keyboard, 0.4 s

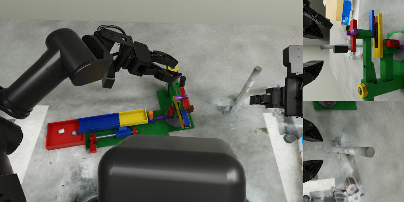R 346 621 448, -2 84 54, 100 4 -3, 36. L 72 546 514, 85 50 15, -18 0 98, 44. Camera 833, 0 81 59, 100 0 0

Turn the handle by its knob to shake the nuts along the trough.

esc
